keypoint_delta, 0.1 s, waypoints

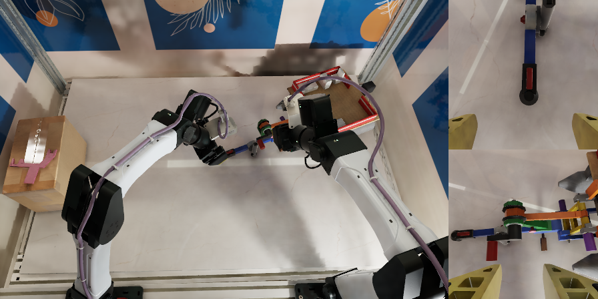R 164 693 433, -23 75 63, 95 4 31, 31. L -19 791 442, 47 85 22, 43 -1 -90, 71. Camera 905, 0 88 48, 100 0 0

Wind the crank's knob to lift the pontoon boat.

R542489526485510474491516483 L472493483502502528463503514
